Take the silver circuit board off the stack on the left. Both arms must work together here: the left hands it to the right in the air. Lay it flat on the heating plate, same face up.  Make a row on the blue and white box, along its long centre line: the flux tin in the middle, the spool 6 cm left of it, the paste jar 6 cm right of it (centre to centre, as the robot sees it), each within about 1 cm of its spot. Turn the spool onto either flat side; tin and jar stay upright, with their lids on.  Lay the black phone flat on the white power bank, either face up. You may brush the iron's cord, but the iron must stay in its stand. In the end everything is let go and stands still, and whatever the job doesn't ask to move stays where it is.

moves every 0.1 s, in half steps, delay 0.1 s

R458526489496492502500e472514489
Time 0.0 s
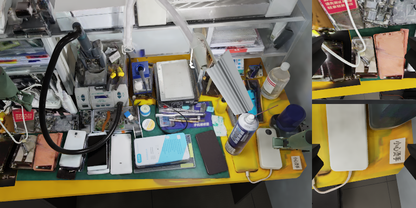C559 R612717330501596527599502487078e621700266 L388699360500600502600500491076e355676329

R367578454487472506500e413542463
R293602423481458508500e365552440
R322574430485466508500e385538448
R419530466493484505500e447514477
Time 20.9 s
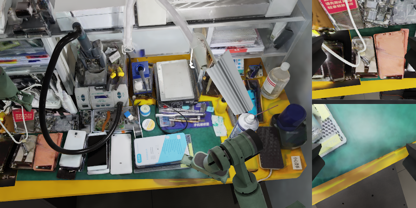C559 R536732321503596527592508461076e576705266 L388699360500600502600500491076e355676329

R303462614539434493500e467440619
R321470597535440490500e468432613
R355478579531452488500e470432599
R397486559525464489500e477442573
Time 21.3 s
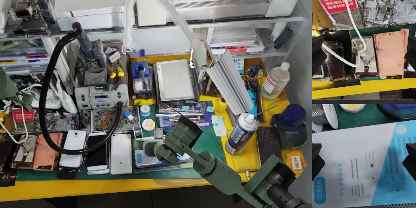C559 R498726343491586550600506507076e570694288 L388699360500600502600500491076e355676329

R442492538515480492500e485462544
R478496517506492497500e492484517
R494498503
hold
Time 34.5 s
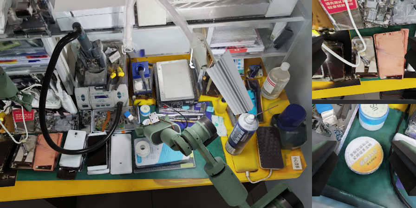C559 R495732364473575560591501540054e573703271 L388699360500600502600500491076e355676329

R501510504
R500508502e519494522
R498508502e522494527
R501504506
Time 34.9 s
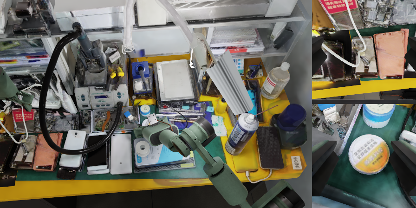C559 R494734364472575560592502540054e575703272 L388699360500600502600500491076e355676329

R500504502
R500504500
R500506502e514494516
R500506502e515494520
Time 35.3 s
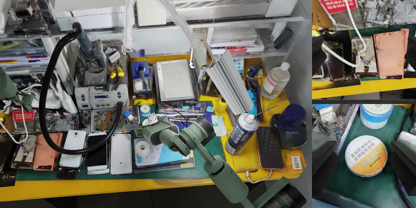C559 R494735365472575560592501540054e576702274 L388699360500600502600500491076e355676329

R502504504
R500504500
R498504500
Re508494515
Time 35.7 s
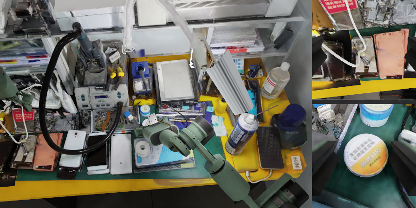C559 R495736365473575560591501540054e578702276 L388699360500600502600500491076e355676329

R500502500e512494517
R502504502
R500506502
R500506500
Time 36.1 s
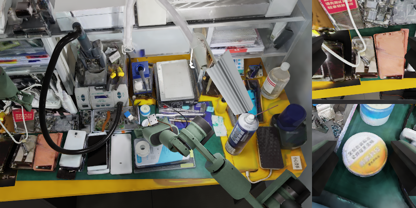C559 R494737365473575560591501540054e580701278 L388699360500600502600500491076e355676329

R500504500
Re508494513
Re508494513
hold
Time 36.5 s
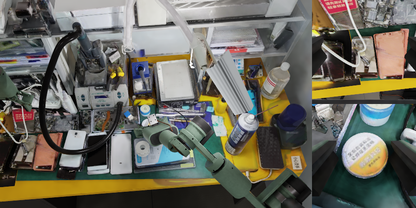C559 R494737365472575560592501540054e581701279 L388699360500600502600500491076e355676329

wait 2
R502504500
R506504499
R504502499
hold
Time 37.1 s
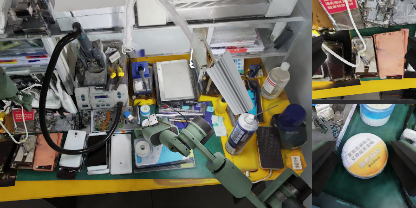C559 R494737365472575560591501541054e581701279 L388699360500600502600500491076e355676329

R500502500500500500495
R500502500500500498495
R500500500500500500495
R500500500500500500492
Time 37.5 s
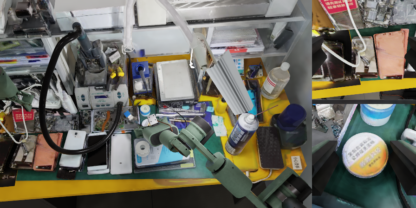C559 R494737365472575560591501541052e581701279 L388699360500600502600500491076e355676329

R502502500500500500492
R502502500500500500492
R502502502500500500492
R502502502500500498495
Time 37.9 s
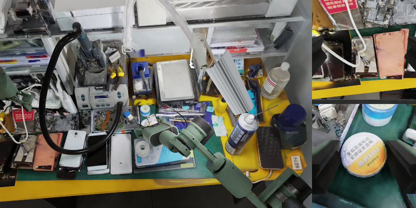C559 R494737365471575560591502541048e581701279 L388699360500600502600500491076e355676329

R502502500500500498495
R502490498500500500506
R504478498
R503472496
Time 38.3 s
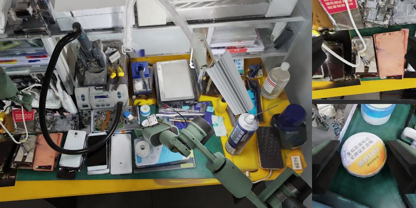C559 R495737365472575560591501541048e581700280 L388699360500600502600500491076e355676329

R503472496
R502478498e506492517
R503480494504500501500e513496510
R505476489506500501500
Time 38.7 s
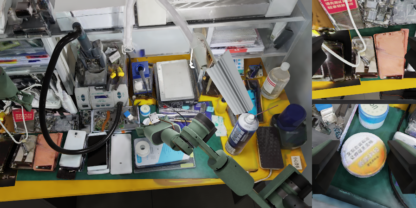C559 R496731364472575560591501541048e582700281 L388699360500600502600500491076e355676329

R504476487506498503500
R506476487506498503500
R508476487506500503500
R505480489
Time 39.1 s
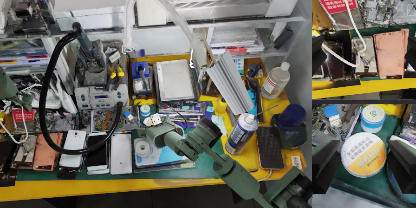C559 R497726361470571563591501542048e585700280 L388699360500600502600500491076e355676329

R505482489504498501500
R505478489506498503500
R506476487506498503500
R506476485506498503500
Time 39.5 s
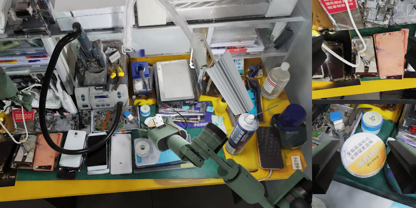C559 R498722359468568566590501543048e587701278 L388699360500600502600500491076e355676329

R508476487
R507482489504500501500
R501490494
hold
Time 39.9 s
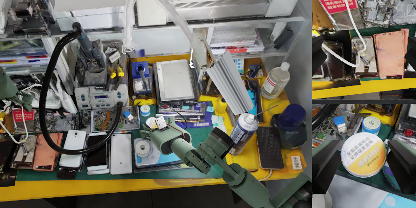C559 R499718356467566568590501543048e589702277 L388699360500600502600500491076e355676329

hold
hold
R499500496500498500500e499502496
R498502488498494498500e496506484
R497506476494488499500e492512471
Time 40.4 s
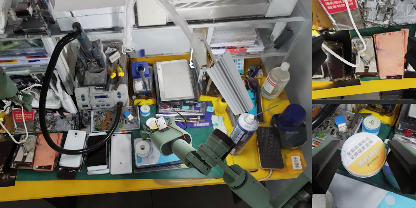C559 R500718356467566568590500544048e589703276 L388699360500600502600500491076e355676329

R498508466492482499500e490518455
R501508458492480499500e487520443
R506504455492478499500e484520438
R510504454494476501500e481518432
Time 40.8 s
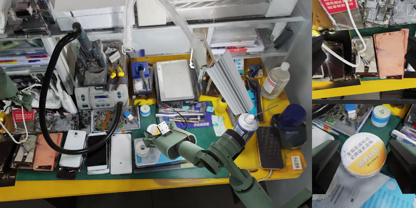C559 R500719349460570559583500556048e588706266 L388699360500600502600500491076e355676329

R515502460496478502500e483516430
R518502464498480502500e484512434
R520500469500482502500e485510441
R521500473502486502500e487506449
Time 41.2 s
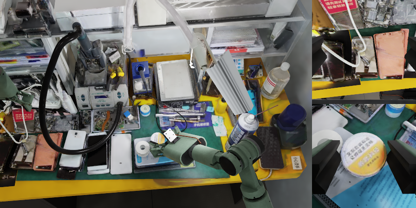C559 R504719341450570551572500570048e584709253 L388699360500600502600500491076e355676329

R518500482502490502500e491504461
R511502489500494502500e493502479
R503500496e497500492
hold
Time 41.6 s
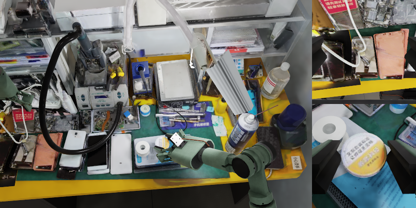C559 R507719338447569549567500574048e583710246 L388699360500600502600500491076e355676329

hold
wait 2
R498512500
R498524502
R500526502
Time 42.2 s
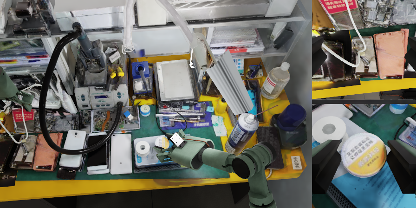C559 R506720338446569549567500574048e583710245 L388699360500600502600500491076e355676329

R500524502e529502502
R500524502e531502504
R502524502
R500514500
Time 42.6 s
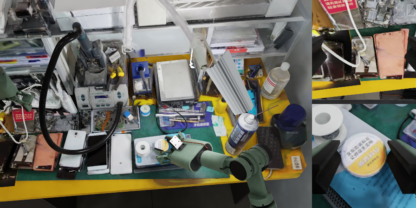C559 R506725338446569549567500574048e587711244 L388699360500600502600500491076e355676329

R500512498
R500512500
R500508500500500498514e513500506
R500502500500500498510e513500508
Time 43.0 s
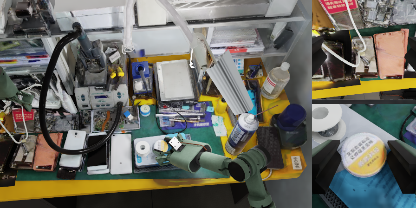C559 R506728338446569548567501574049e588711243 L388699360500600502600500491076e355676329

R502500502500500500508
hold
hold
hold
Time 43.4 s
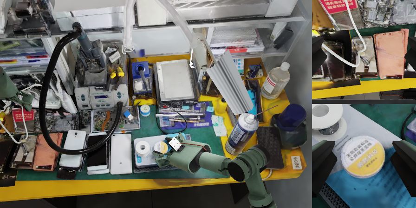C559 R506728338446569548567500574057e589711244 L388699360500600502600500491076e355676329

R500488500
R500476500
R498480500
R500480500500500500495
R500474500500500500495
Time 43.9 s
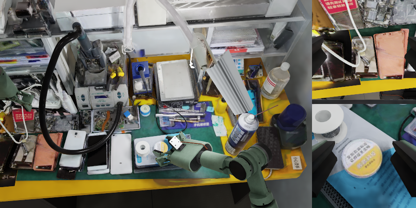C559 R506725338446570548567500574056e589711246 L388699360500600502600500491076e355676329

R500470502502500500495
R500480500e507498521
R500492500e510498515
hold
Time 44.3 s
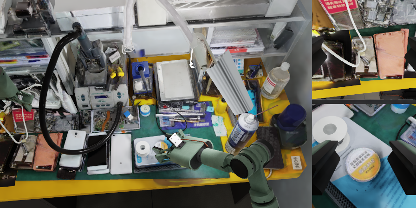C559 R506720338446569548567500574051e588710249 L388699360500600502600500491076e355676329

hold
hold
R497502508e501500504
R491504527502504504500e501500506
R482510551505510509500e503500508
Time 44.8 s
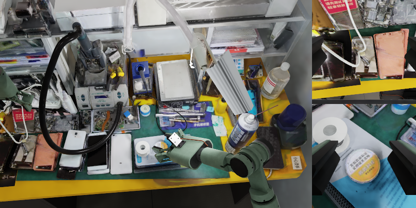C559 R505720339446568549567500574051e588710250 L388699360500600502600500491076e355676329

R477516571509514511500e503498512
R474518584511516511500e502498516
R475520588514516512500e502498518
R477522588516514512500e504498518
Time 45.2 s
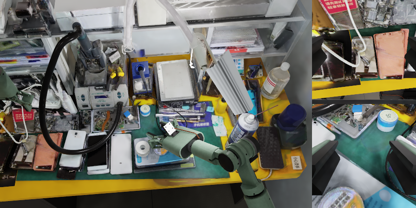C559 R500723355446560559575502566051e589710252 L388699360500600502600500491076e355676329

R480524581515512510500e502496518
R483520571515512510500e502496518
R487516558513510508500e502498514
R491514541511506505500e502498512
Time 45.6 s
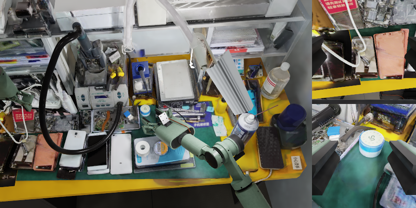C559 R496727371448549570581502559051e590709256 L388699360500600502600500491076e355676329

R495508523506502503500e503498506
R499502508e502500502
hold
hold
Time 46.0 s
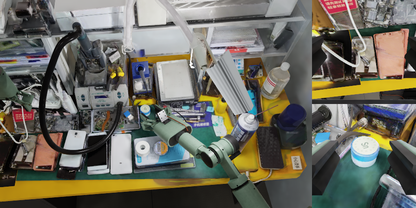C559 R495729375448545573582501558051e590709257 L388699360500600502600500491076e355676329

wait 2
R497506506
R492512515
R492514517
R490512517
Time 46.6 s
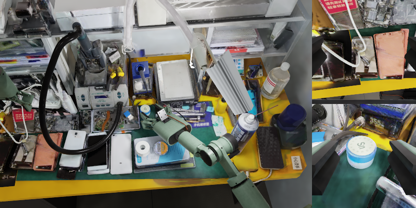C559 R495731377449545573582500557051e590708259 L388699360500600502600500491076e355676329

R492512515
R493512511
R497512504
R498510502
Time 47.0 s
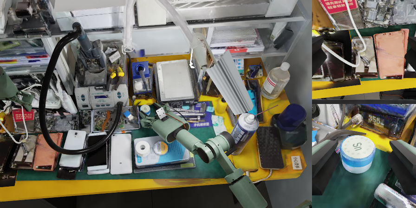C559 R494734380449545573582500557051e589708261 L388699360500600502600500491076e355676329

R500506500
hold
R498500500500500500495
R498500500500500500495
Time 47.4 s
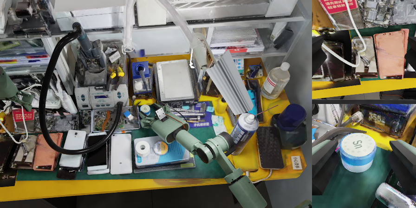C559 R494735380449545573582500557051e589708261 L388699360500600502600500491076e355676329

R500500500500500500492
R500500500500500500492
R500500500500500500492
R500500500500500500492
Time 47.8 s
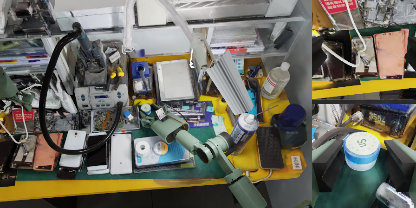C559 R494735380449545573582500557039e589708261 L388699360500600502600500491076e355676329

R500500500500500500492
R500500500500500500492
R500500500500500500493
R500500500500500500495
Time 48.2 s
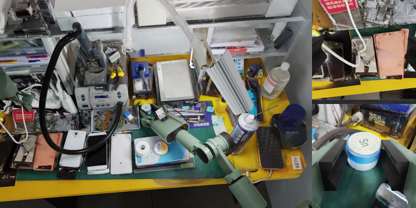C559 R494734380449545573582500557036e589708261 L388699360500600502600500491076e355676329

R500500500500500500495
R502488498502502500506
R503476494
R501474492500502502500
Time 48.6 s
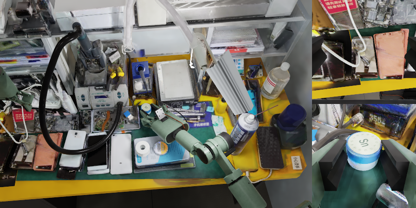C559 R494733380449545573582500557035e588708260 L388699360500600502600500491076e355676329

R503476494
R505476489502504502500
R504476485504508503500
R504478483504508503500
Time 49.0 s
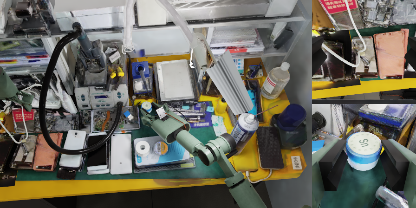C559 R495728378450543575584500555035e587709257 L388699360500600502600500491076e355676329

R504476485504506503500e497504478
R504478487504506503500e502504484
R503490492
hold
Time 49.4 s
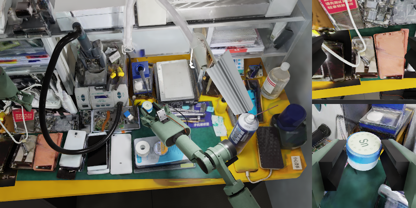C559 R496723375453540579586501551035e585710252 L388699360500600502600500491076e355676329

hold
hold
R507500491e503502492
R528502466498502500500e513506462
R552506435496504499500e525510424
